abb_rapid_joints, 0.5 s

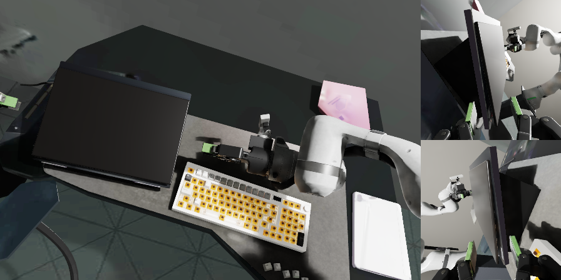R joints 124 -56 -113 -133 61 148 -84, 487 -84 141, 6 97 -23, 45 -23 -86, 55. L joints -85 -54 119 -132 -27 122 72, 457 400 136, 17 -96 -22, -42 -27 86, 55. Camera 0 3 864, 58 -10 -81, 17 -95 25
T_ROB_R: MoveAbsJ [124.1,-55.7,-113.4,-133.0,61.3,147.7,-83.6], vmax, fine, tool0;
T_ROB_R: g_MoveTo 54.6;
T_ROB_L: MoveAbsJ [-84.8,-54.0,118.8,-132.0,-27.4,121.7,72.1], vmax, fine, tool0;
T_ROB_L: g_MoveTo 55.0;

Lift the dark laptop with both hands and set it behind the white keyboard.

T_ROB_R: MoveAbsJ [126.4,-58.9,-115.7,-130.6,59.8,146.0,-84.2], vmax, fine, tool0;
T_ROB_L: MoveAbsJ [-85.6,-56.9,119.7,-130.7,-25.7,121.2,71.7], vmax, fine, tool0;
T_ROB_L: g_MoveTo 55.2;
